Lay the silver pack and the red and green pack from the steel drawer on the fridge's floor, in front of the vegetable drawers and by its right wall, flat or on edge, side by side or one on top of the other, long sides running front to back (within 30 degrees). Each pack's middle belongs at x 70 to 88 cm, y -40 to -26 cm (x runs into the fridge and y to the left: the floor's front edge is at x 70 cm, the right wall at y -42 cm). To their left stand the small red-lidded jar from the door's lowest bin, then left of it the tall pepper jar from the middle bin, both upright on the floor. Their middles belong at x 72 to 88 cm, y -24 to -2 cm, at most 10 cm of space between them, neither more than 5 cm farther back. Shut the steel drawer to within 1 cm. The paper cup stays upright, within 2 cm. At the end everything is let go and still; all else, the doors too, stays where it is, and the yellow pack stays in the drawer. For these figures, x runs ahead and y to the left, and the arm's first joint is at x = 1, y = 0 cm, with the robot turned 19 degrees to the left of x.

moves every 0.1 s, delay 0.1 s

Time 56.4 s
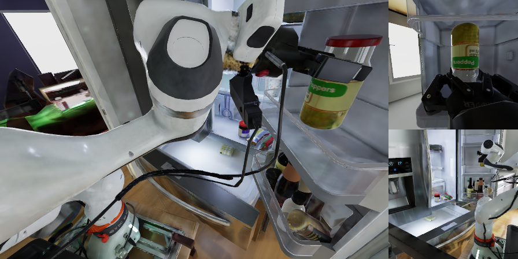C534 R566523321597525499501499600070e411546263

R501486503
R501486504
R501489503
R500494502
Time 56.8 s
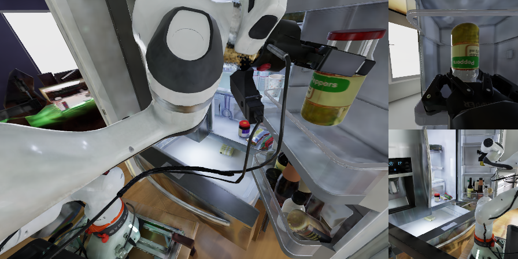C534 R567519322597526500500500600070e412546263

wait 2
R500502499
R500502499
R484502499
R469502499
R453502499
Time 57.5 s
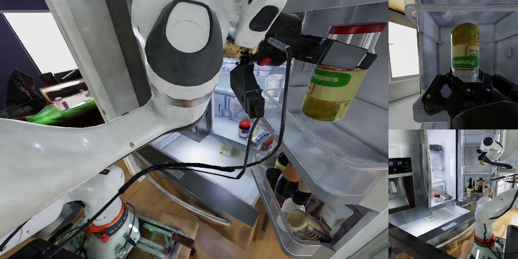C534 R566518322597526499501500600070e410546263

R442503499
R437505499
R435507500
R434510509501495500490
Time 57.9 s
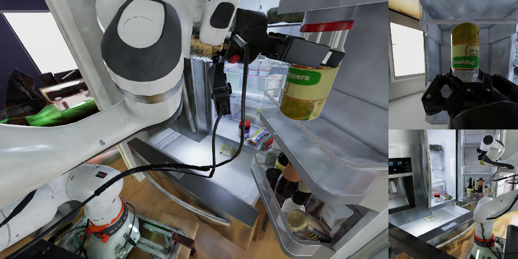C534 R551517322596526498502501600070e400547261

R432512517501491500490
R444524537501486500490
R455535553501483499490
R469546567501481499490
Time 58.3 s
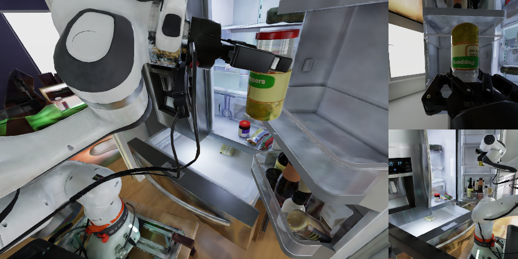C534 R536521330596527506493501600070e392553258

R477550577502480499490
R482549581503479498490
R485546581504480497490
R486545581505480497490
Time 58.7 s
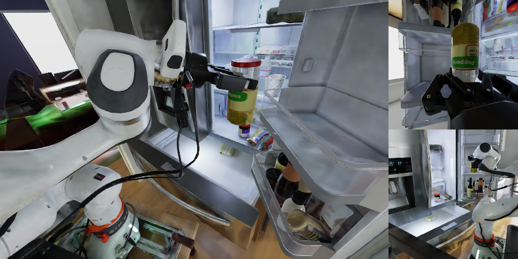C534 R532536352593530523475502597070e397556256

R487544580505481498490
R488543581505481498490
R490543582505481498490
R492542583505481498490
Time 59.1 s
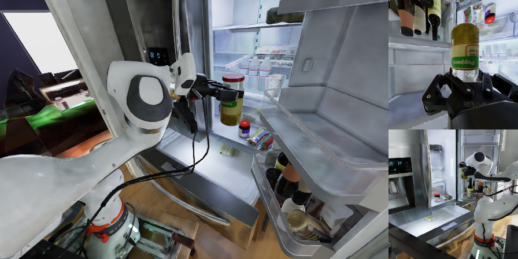C534 R530551374587529539459501591070e410557256

R494542584505480499490
R497541584505480499490
R501538584505480499490
R505536584505480499490
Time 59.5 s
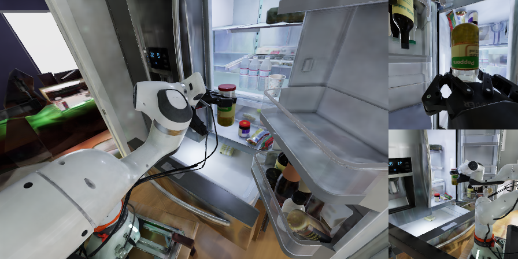C534 R530566397579530554443501582070e429557261

R507535584505479499490
R511534584505479499490
R513534584505479499490
R515533584505479500490
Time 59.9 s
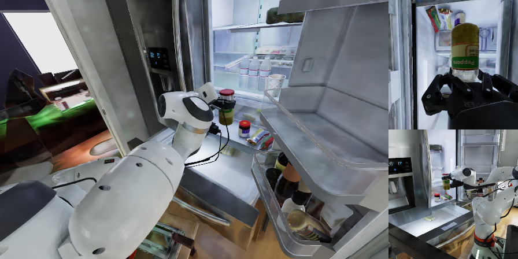C534 R534580420568530567430502571070e451560272

R515533584506478500490
R514534582506479500490
R513536579505479499490
R510540569505482499490
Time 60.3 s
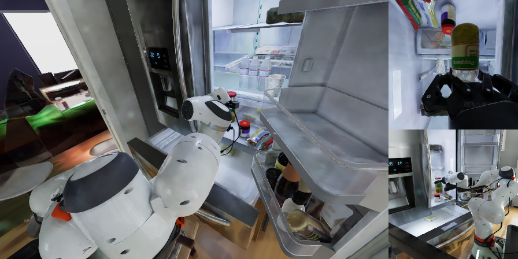C534 R541591442556530577419502559070e469566288

R508544560505484500490
R504546547505487500490
R501548537505490500490
R498549530506492501490
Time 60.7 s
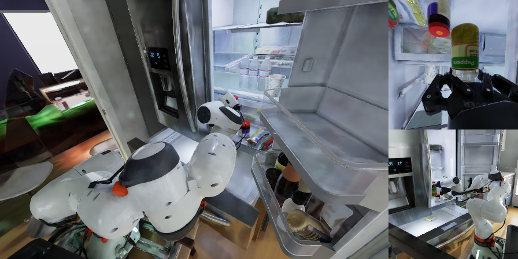C534 R547605456550530581414503551070e479576302

R495549526506493501490
R491542522506493502490
R488535520506494502490
R485525517505494502490
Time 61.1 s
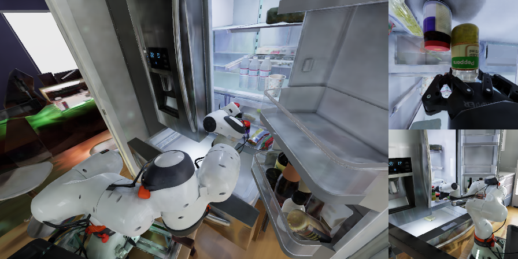C534 R551618460549530582414503550070e482587307

R483517515505494501490
R482513513505494501490
R481512512505494501490
R480509512504494501490
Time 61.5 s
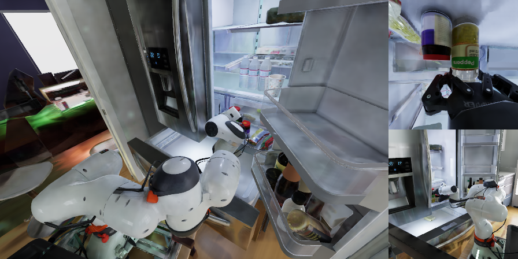C534 R552623461549529582414502551070e483593309

R479506511504494501490
R478503511504494501490
R477501511504494501490
R477501511504494501490
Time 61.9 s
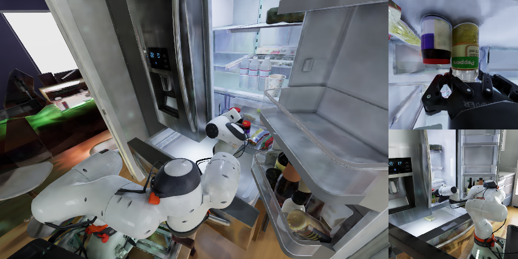C534 R552624461549529582414502551070e483595309

R477501511504494501490
R480501510504495501490
R485501507503496501490
R491501503
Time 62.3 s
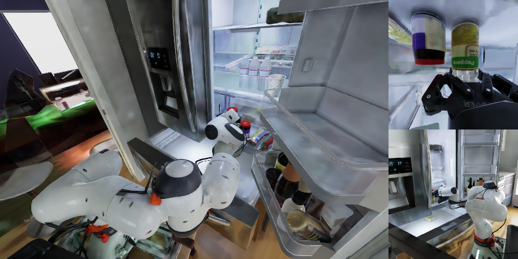C534 R548624464545526585411501546070e483596310

R496501500
hold
hold
R500500498500501501519
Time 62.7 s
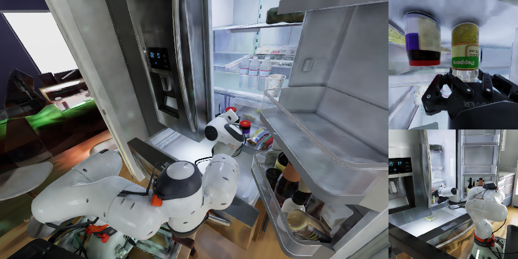C534 R547624465544526586411500545070e483598310

R500500498499501501519
R500500498499501500519
R500502498499501500512
R500506497
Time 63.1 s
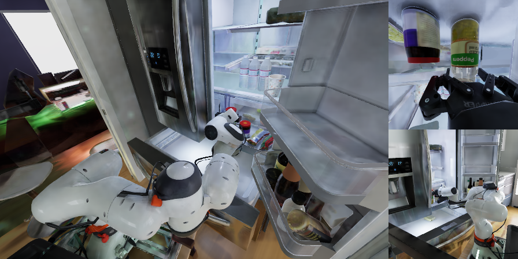C534 R547622465544525587411499545089e483597310

R501507497
R497506490
R493504483
R487498469497502501500
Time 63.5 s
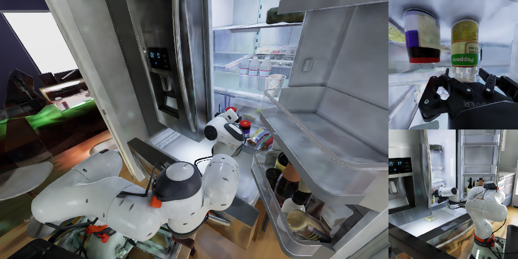C534 R546623463544525586411499545089e482597307

R482494458496504502500
R476492444492507504500
R470491435490511506500
R464498427485515510488
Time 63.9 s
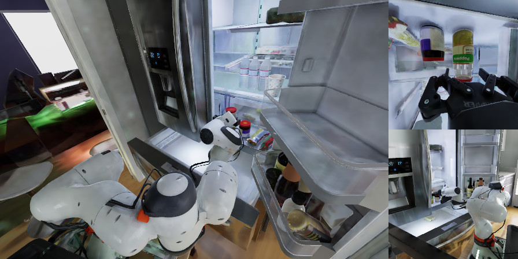C534 R541621450547528584413498550089e477592294

R459506421482518513488
R456514417479521516483
R455519415478522517492
R455522414477522517484
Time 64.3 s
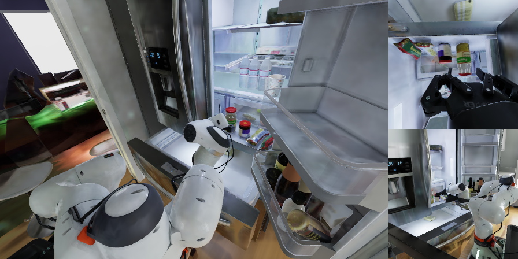C534 R531621428555545570424493565068e464575278

R457524413477521517491
R459525412477519516485
R461526412478516516491
R464526412478512516485
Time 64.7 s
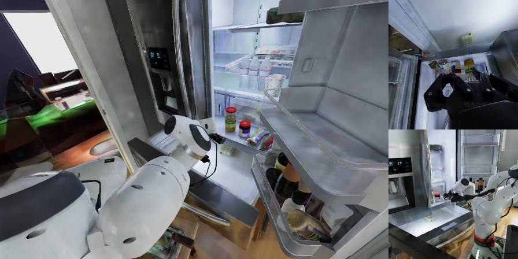C534 R519626404556566549439493579051e443555269

R466526413479508516491
R469526414480504516485
R470525416482500516492
R471524419484496516485
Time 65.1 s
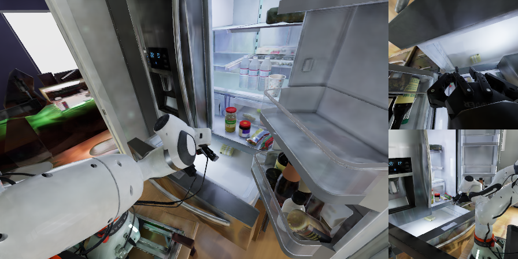C534 R510634377547583529447500585033e420545266

R472523422487492516492
R473521425489489516485
R473519427491488517492
R476524435493488516485
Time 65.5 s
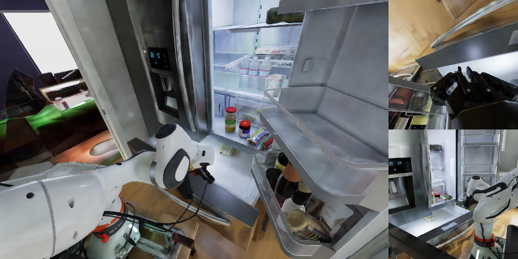C534 R502644351531594516444504583016e404547262

R479531443495488515492
R486542465498490511489e498521486
R493550483500492507495e519517488
R502549497501493503493
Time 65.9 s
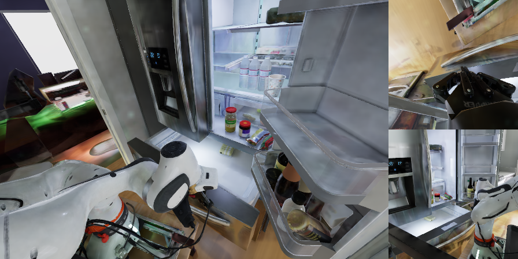C534 R495656335517598511439502579003e398551259

R509547505502494501500
R513529507502496499500
R515514506
R515502504
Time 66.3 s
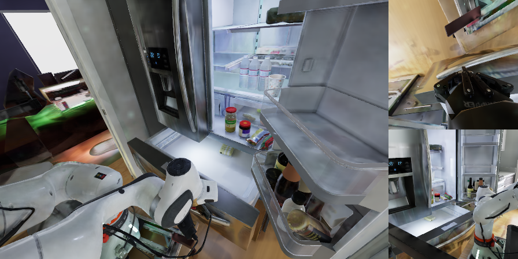C534 R494669336514598512435500576000e404555256

R514498502
R512497501
R512498501
R510499501
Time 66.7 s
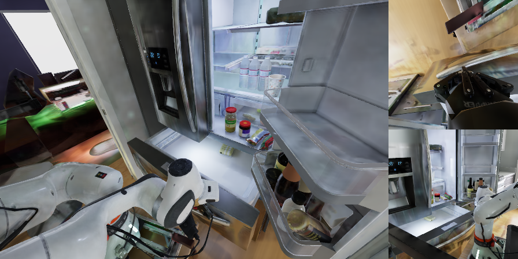C534 R495668336515598513435500576000e406555256

R507500501
R503500501
hold
hold
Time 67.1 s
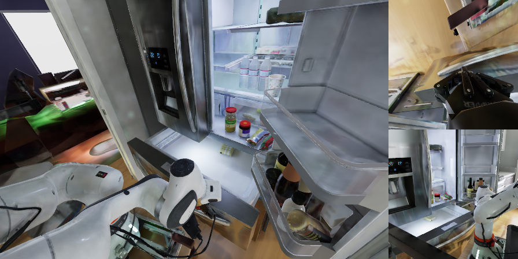C534 R498668336516598513435500576000e408555256

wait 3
R505500507
R510500514501500500500
R518500526501500499500
R524500535
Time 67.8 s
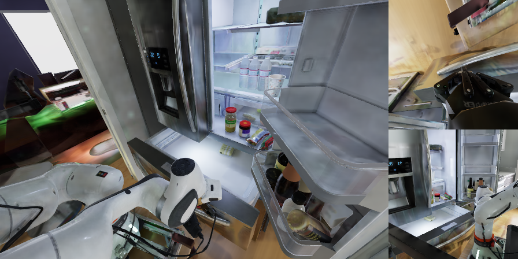C534 R499668339516598514434500575000e412555257

R531500547502501499500
R537499558503501498500
R542498570504501498500
R544498578504501498500
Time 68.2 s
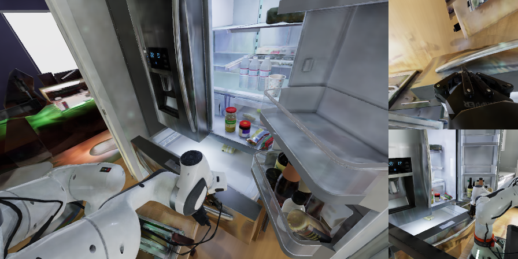C534 R507669349517598513434502575000e427555261

R543498583505501498500
R543498585505501498500
R542498584506501499500
R541499582506502499500
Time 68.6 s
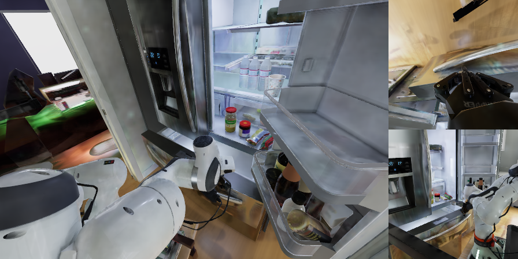C534 R519668370521597514433504574000e447557270

R538501575505502500500
R536502569505502501500
R532503560504502501500
R528504552504503501500
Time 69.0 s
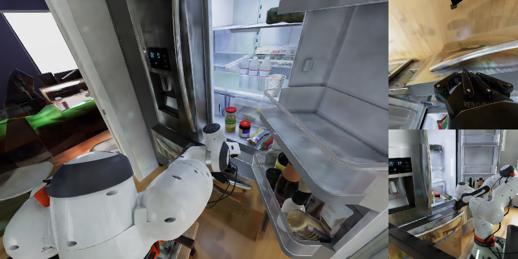C534 R530667389523596516433503574000e461561281

R524505543504503502500
R520505536503503502500
R518505530503502502500
R516506526503502501500
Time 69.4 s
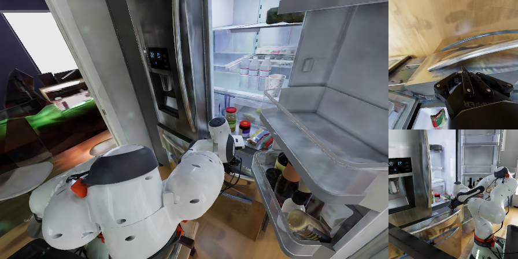C534 R537667399524595518433502574000e468565288

R510506520502502502500
R506505514502502502500
R502505510501502502500
R502504509502502502500
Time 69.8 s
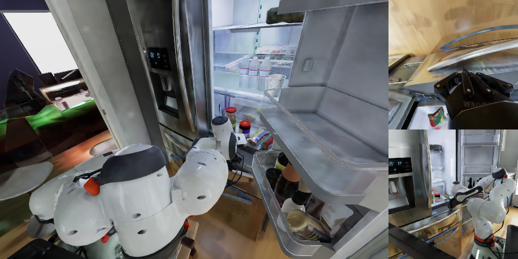C534 R539667402524595519433502574000e471567290

R502504509502502502500
R502504509502502502500
R502504509502502502500
R502503509
R502501509
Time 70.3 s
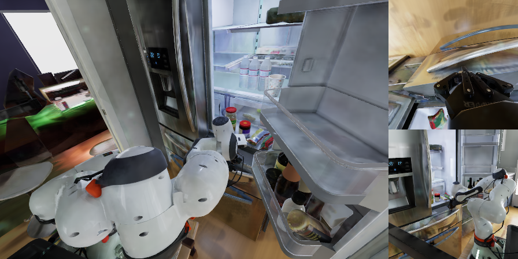C534 R539668402523595519434501575000e471568290

R502500509
R502499509
R502498509
R495489499504500497514
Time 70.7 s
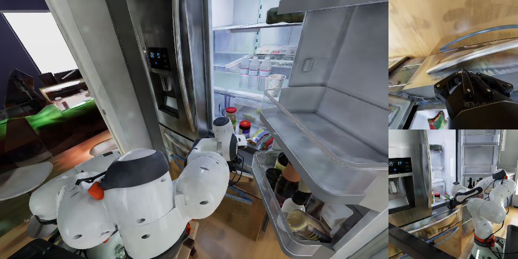C534 R539669402523596519435501576000e471569289

R487481490506499494514
R480471484509498492530
R471462480510498491521
R467459476509498492538
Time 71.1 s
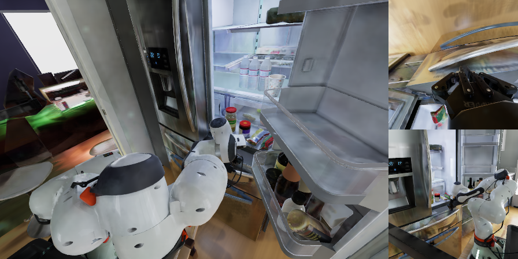C534 R538663401529592526434500575020e467569284

R465462472506499494531
R464465471504499495540
R465468472502499495533
R466470473501499495540
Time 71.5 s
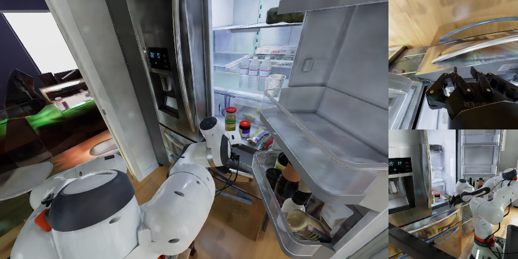C534 R534650397535587535433497574055e458566274

R466473474501498495533
R471485477499499497525
R475497481497499498516
R479506485496499500507
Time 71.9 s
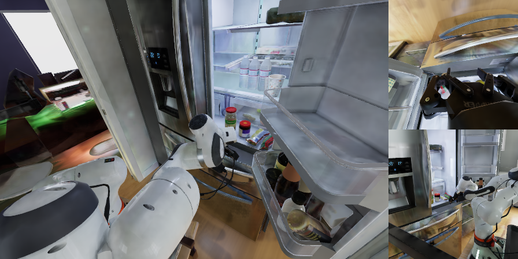C534 R530641393539583539433497574089e450564268

R482509489496499500500
R483509489496499501500
R484509489496499501500
R486508489496500501500
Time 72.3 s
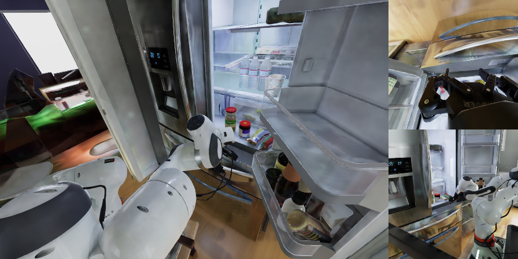C534 R528641393539584539432498574089e449563267

R491506490497500500500
R495504493
R498502496
R500500500
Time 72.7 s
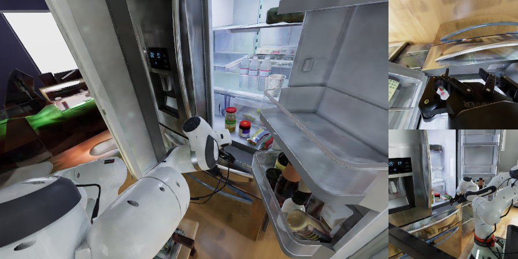C534 R525643390539585536432500573089e446559267

R501499502
R501499503
R501499503
R501499503
R501499503
R501499503
R501499503
R502499503
R502499502
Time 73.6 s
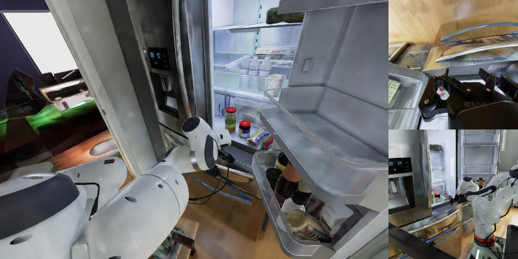C534 R525643390539585536432500573089e446558268

R502499501
hold
hold
hold
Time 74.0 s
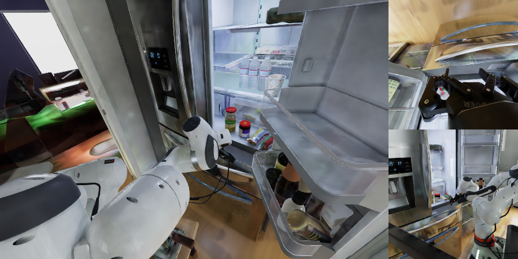C534 R525643391539585536432500574089e446559268

hold
hold
hold
hold
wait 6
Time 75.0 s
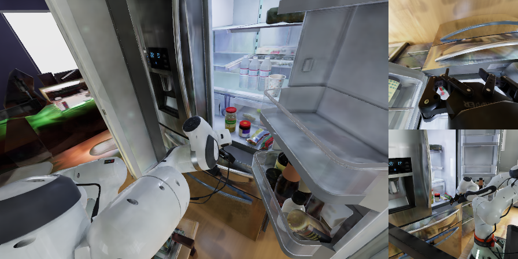C534 R525643390539585536432500574089e446559268

hold
hold
hold
hold
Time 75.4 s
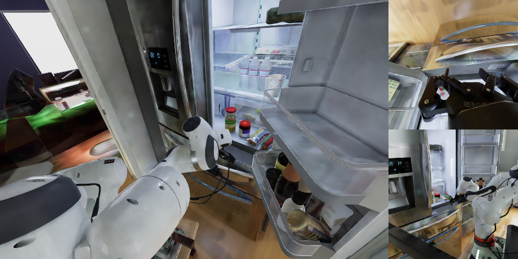C534 R525643390539585536432500573089e446559268

done
